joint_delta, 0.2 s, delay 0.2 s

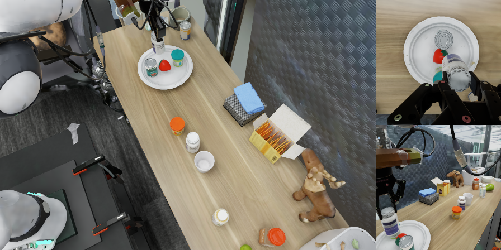R joints 17 27 19 -91 -11 118 39, 573 373 166, 2 0 -100, 0 100 0, 39. Camera 376 -274 813, 19 40 -90, 90 -44 0

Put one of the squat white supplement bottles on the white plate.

R530624493668479438503461
